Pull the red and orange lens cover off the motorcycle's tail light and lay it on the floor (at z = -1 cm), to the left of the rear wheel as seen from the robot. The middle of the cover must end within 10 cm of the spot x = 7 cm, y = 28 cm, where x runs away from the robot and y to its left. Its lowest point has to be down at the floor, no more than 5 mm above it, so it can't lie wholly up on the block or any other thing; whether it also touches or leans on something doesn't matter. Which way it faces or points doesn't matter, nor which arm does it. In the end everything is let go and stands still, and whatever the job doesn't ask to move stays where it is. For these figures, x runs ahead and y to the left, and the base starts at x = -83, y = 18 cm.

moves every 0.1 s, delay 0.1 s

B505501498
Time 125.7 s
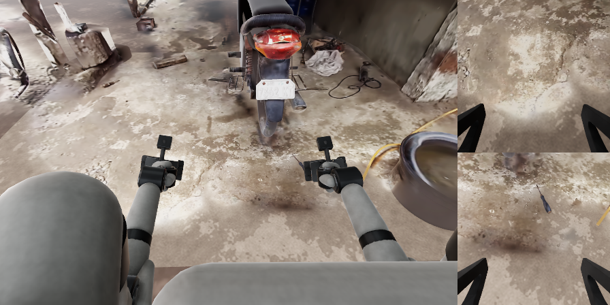C546 R581659383512566574598481501089e573606266 L440657384487565575598521499089e453605267

B510502499
B514504500
B518505500
B518506500
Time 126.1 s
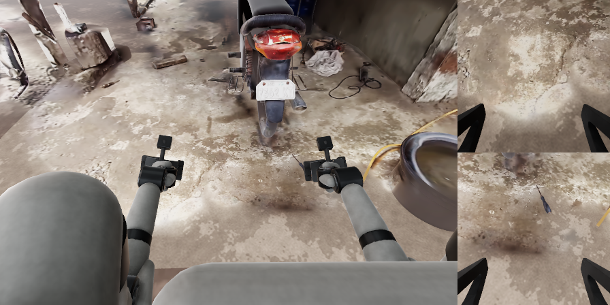C546 R581659383512566574598481501089e573606266 L440657384487565575598521499089e453605266

B519506500
B519505500
B519505500
B519505500
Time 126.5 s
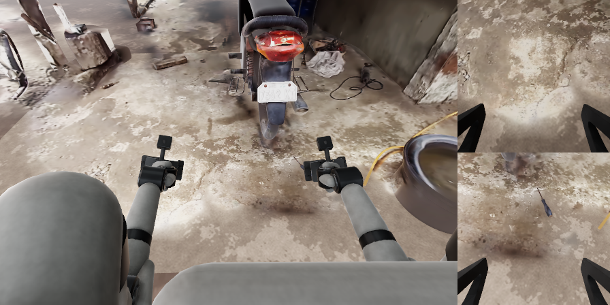C546 R581659383512566574598481501089e573606266 L440657384487565575598521499089e453605266

B519506500
B518506500
B518506500
B518506500
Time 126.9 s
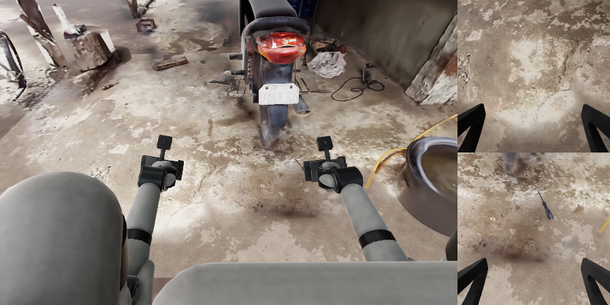C546 R581659383512566574598481501089e573606266 L440657384487565575598521499089e453605266

B519506500
B519505500
B519505500
B519505500
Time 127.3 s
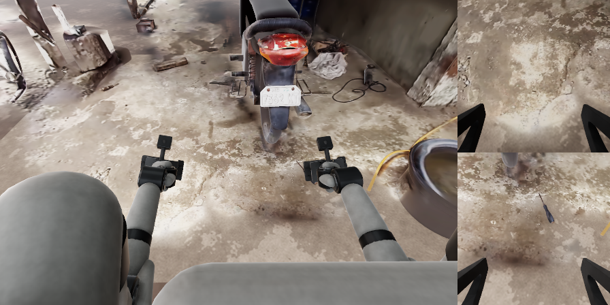C546 R581659383512566574598481501089e573606266 L440657384487565575598521499089e453605266

B519506500
B519506500
B518506500
B518506500
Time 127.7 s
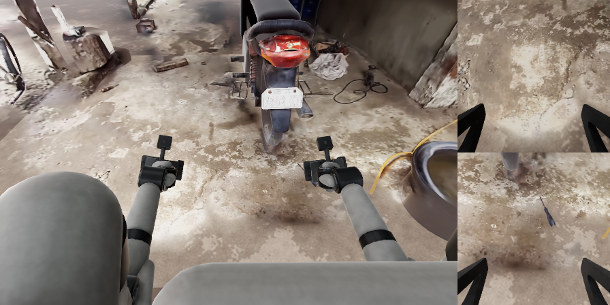C546 R581659383512566574598481501089e573606266 L440657384487565575598521499089e453605266

B518506500
B519506500
B519505500
B519505500
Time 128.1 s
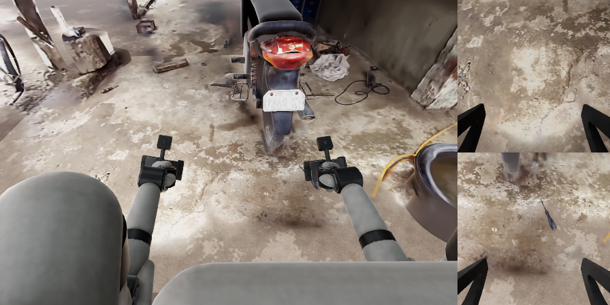C546 R581659383512566574598481501089e573606266 L440657384487565575598521499089e453605266

B519505500
B519506500
B519506500
B519506500
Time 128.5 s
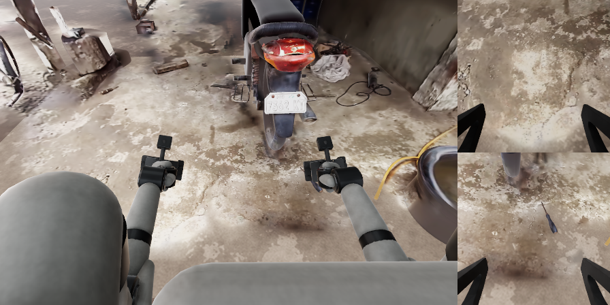C546 R581659383512566574598481501089e573606266 L440657384487565575598521499089e453605266

B518506500
B518506500
B518505500
B519505500
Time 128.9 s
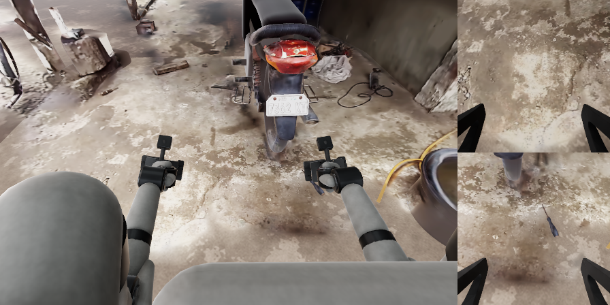C546 R581659383512566574598481501089e573606266 L440657384487565575598521499089e453605266

B519505500
B519506500
B519506500
B518506500
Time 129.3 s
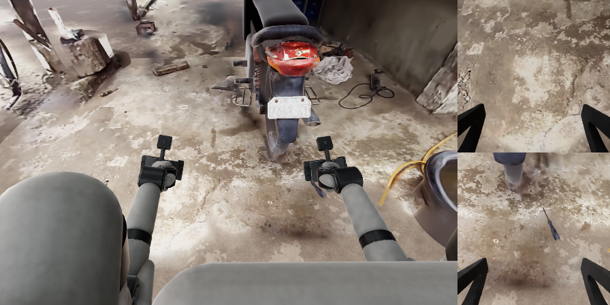C546 R581659383512566574598481501089e573606266 L440657384487565575598521499089e453605266

B518506500
B518505500
B519505500
B519505500
